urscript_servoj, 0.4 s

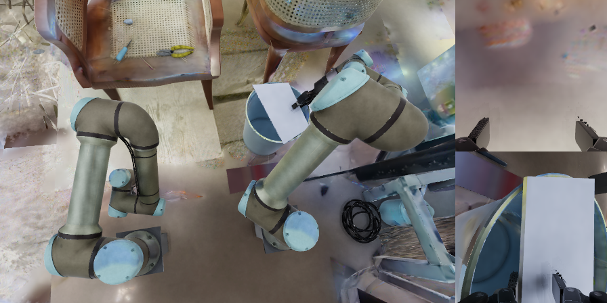R joints 46 -54 92 -93 -71 -64, 505 -449 360, -17 62 -76, -20 74 65, 38. L joints 75 -10 138 -230 -93 16, 336 306 45, 16 -9 -98, 50 86 0, 88. Camera 72 -2 1332, 26 -11 -96, -15 -99 7
servoj([0.8052, -0.9478, 1.6141, -1.6230, -1.2406, -1.1240]) # right
rq_move(144) # right
servoj([1.3155, -0.1666, 2.4172, -4.0062, -1.6313, 0.2814]) # left
rq_move(0) # left

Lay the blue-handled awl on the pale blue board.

servoj([0.7855, -0.9491, 1.5339, -1.5391, -1.2503, -1.1384]) # right
rq_move(137) # right
